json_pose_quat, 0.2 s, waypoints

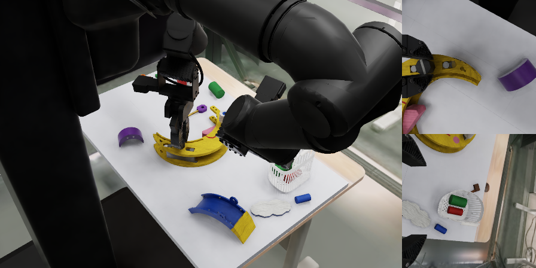R 242 -263 176, 55 15 -82, 26 -97 -1, 108. L 161 -7 75, 0 1 -100, 85 52 0, 28. Camera -320 -720 898, 45 58 -68, 79 -61 0
{"right": {"position": [0.242, -0.263, 0.176], "rotation": [0.042, -0.946, -0.125, -0.298], "gripper": 0.108}, "left": {"position": [0.161, -0.007, 0.075], "rotation": [0.002, -0.490, -0.872, -0.002], "gripper": 0.028}}

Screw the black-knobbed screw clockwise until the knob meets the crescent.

{"right": {"position": [0.243, -0.263, 0.176]}, "left": {"position": [0.163, -0.008, 0.072], "rotation": [0.000, -0.742, -0.670, -0.002], "gripper": 0.000}}
